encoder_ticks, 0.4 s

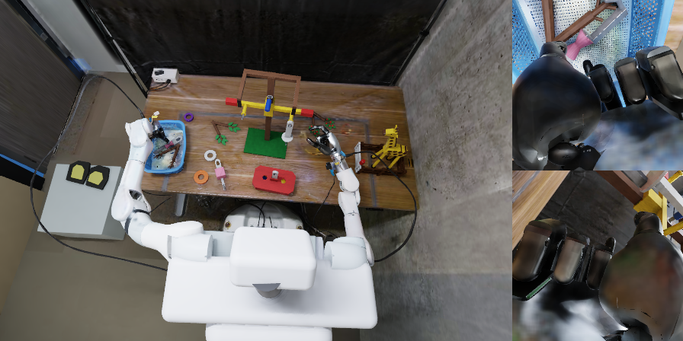R joints -60 -25 -2 -79 22 37 20, 547 -179 206, 22 97 10, -97 22 1, 42, tips -30 -135 240, -28 -187 242, -7 -144 142, 13 -145 137, 32 -150 128. L joints 31 62 24 -80 25 22 -55, 551 524 74, -26 -25 -93, 67 65 -35, 32, tips -34 148 232, -34 188 233, -12 152 144, 5 158 133, 24 163 123. Camera -47 28 1254, 36 2 -93, 6 -100 0
1363,1762,2022,1148,2296,2464,2271,42,-30,-135,240,-28,-187,242,-7,-144,142,13,-145,137,32,-150,128,2404,2758,2317,1136,2331,2297,1428,32,-34,148,232,-34,188,233,-12,152,144,5,158,133,24,163,123

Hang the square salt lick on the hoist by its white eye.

1363,1762,2022,1148,2296,2464,2271,44,-30,-135,240,-28,-186,241,-7,-144,142,13,-145,137,32,-150,128,2414,2805,2289,1121,2283,2128,1441,70,-41,132,234,-42,210,235,-12,152,144,5,158,133,24,163,123
